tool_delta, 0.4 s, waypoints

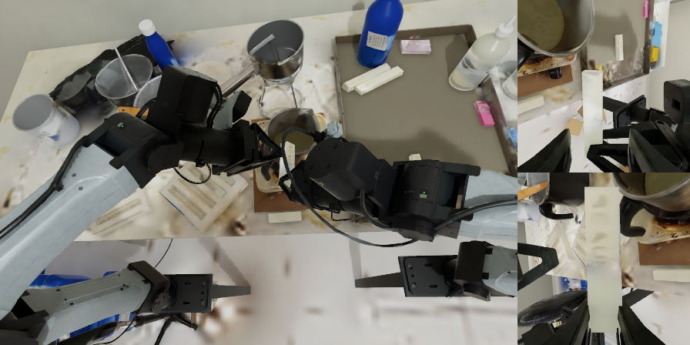R -10 493 182, -63 68 38, 71 70 -5, 22. L -46 458 223, 71 69 14, 70 -71 -6, 45. Camera 727, -13 92 38, 99 14 0

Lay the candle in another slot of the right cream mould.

R500500500500500500487 L496488527502501500501
